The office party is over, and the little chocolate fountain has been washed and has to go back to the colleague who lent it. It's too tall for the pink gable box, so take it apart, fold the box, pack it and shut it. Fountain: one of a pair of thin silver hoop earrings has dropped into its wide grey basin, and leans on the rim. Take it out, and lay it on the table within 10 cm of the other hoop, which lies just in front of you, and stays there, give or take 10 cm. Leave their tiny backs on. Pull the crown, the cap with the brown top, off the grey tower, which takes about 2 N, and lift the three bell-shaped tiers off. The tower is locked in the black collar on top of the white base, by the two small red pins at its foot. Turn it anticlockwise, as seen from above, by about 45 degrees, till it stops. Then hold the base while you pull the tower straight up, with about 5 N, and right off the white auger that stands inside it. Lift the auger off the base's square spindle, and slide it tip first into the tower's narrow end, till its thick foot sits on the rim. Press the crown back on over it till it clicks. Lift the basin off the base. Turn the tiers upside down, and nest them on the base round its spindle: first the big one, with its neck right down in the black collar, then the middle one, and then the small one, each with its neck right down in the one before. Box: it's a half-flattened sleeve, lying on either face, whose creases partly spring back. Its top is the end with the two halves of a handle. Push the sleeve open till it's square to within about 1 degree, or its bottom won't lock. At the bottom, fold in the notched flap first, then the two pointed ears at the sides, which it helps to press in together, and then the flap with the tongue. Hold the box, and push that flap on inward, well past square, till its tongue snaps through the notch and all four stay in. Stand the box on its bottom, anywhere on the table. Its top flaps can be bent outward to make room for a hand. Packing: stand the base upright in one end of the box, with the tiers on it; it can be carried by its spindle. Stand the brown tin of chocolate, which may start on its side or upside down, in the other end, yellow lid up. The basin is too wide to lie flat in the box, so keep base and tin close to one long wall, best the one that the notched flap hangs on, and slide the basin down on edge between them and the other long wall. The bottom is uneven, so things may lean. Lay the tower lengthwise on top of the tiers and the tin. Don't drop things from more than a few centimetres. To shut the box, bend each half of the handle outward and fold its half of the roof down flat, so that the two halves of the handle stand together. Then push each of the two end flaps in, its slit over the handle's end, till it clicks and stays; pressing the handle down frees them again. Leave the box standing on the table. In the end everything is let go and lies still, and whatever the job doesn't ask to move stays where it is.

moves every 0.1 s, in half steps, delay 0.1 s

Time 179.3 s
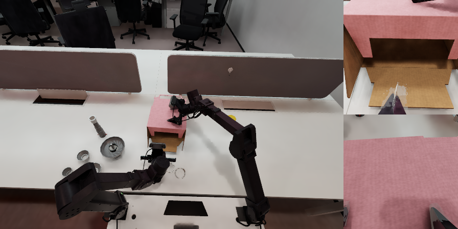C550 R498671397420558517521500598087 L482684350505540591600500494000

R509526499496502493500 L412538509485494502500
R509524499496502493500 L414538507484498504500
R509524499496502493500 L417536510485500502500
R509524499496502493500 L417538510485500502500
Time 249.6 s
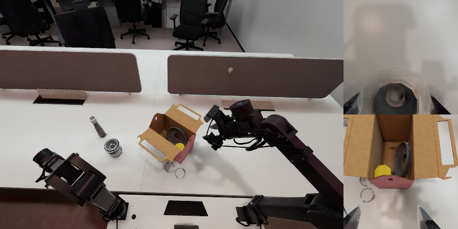C550 R537630340447574540561501579060 L368696321463591520549500587059

L498500501500502500479
L498498501500502500491
L500500500500500500491
L500500500500500500491
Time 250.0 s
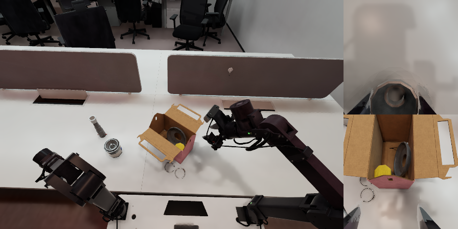C550 R537630340447574540561501579060 L368696322463591521549500587048

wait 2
L504476501500502500490
L509450505500504500490
L532426518500518500490
L556422530499530498490
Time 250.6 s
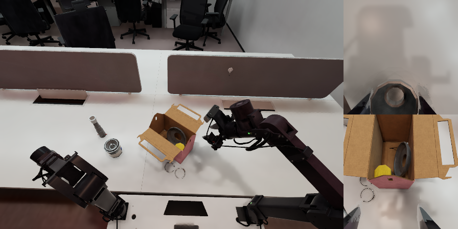C550 R537630340447574540561501579060 L370686324463590523554501584048

L571422536499538496490
L572422537499538498490
L582436540497540497490
L589452544497540497490
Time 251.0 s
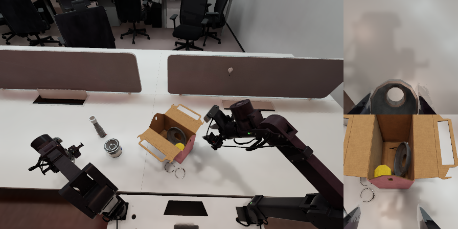C550 R537630340447574540561501579060 L384672332470590531573501568048

L596474548497540497490
L599486551499538498490
L599492553498536499490
L596494550498534499490
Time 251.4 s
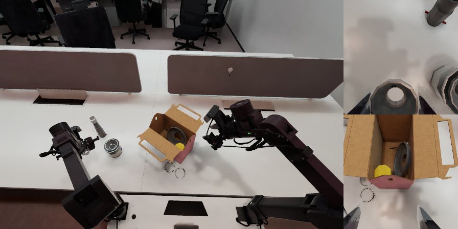C550 R537630340447574540561501579060 L400668342479590537588500548048

L594496550498532499490
L594494550500532500490
L573508541500526500490
L551526530500518500490
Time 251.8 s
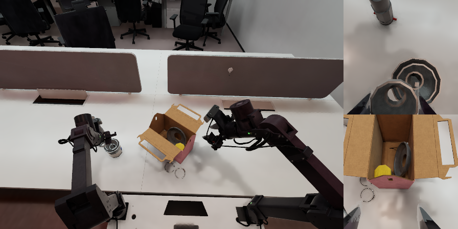C550 R537630340447574540561501579060 L419669352489591541597499526048

L524538516500508500490
L508538507
L499538504
L499538504
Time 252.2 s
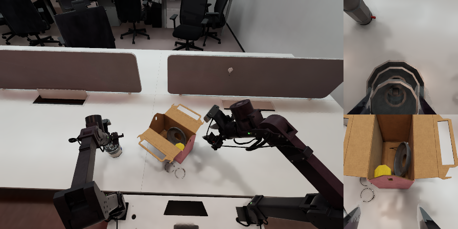C550 R537630340447574540561501579060 L421676353491591541597499524048

L499524502
L499508502
hold
hold
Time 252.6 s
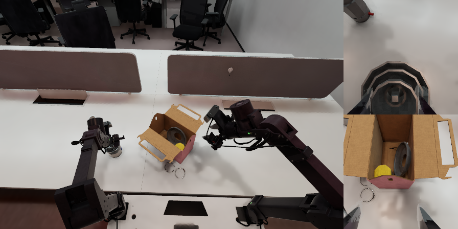C550 R537630340447574540561501579060 L421679353491591541597499524048

hold
hold
hold
hold
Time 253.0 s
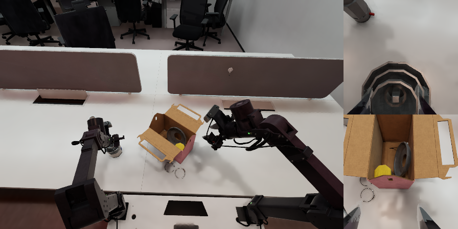C550 R537630340447574540561501579060 L421679353490591541597500524048

hold
L501500502
L501506502
L499512502
L500510500
L500504500
hold
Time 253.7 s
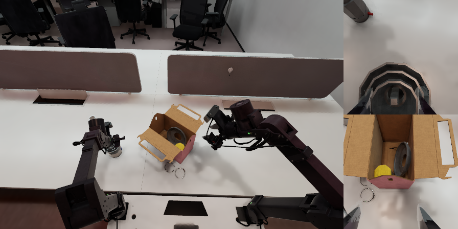C550 R537630340447574540561501579060 L421680353490591541597500524048

hold
L500502500500500500514
L500502500500500500507
hold
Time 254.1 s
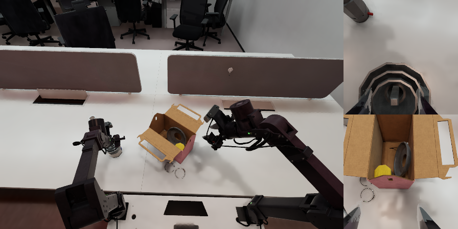C550 R537630340447574540561501579060 L421680353490591541597500524056

hold
L500482500
L500464500
L501448498484500497500
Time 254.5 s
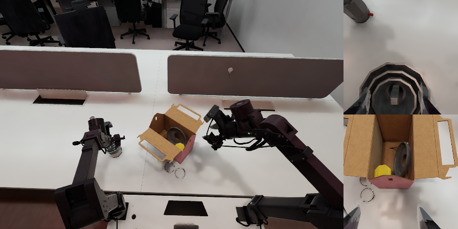C550 R537630340447574540561501579060 L421677354490590542597500524055

L502444494467500492500
L502468486438498483464
L507494477419498477464
L508508473440498484476
